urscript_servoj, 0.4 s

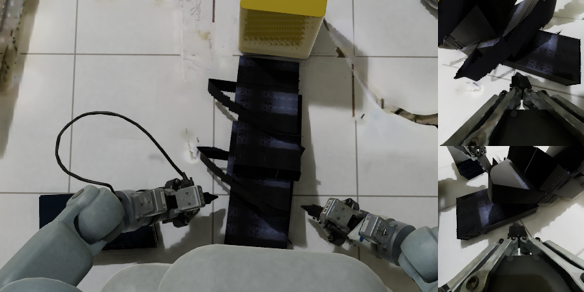R joints -87 49 3 89 -2 4 -30, 213 -130 47, 28 65 -71, 92 -39 1, 0. L joints 83 -56 -1 -90 10 2 34, 221 54 47, 22 -67 -71, -95 -30 -1, 0. Camera 99 36 1434, 16 1 -99, 7 -100 0
servoj([-1.5166, 0.8485, 0.0573, 1.5604, -0.0271, 0.0682, -0.5203]) # right
rq_move(255) # right
servoj([1.4411, -0.9856, -0.0159, -1.5717, 0.1678, 0.0342, 0.5934]) # left
rq_move(255) # left

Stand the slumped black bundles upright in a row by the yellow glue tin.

servoj([-1.4624, 0.9325, 0.0069, 1.4615, -0.0768, 0.0905, -0.5025]) # right
servoj([1.3983, -1.0640, 0.0316, -1.4643, 0.2098, 0.0060, 0.5642]) # left
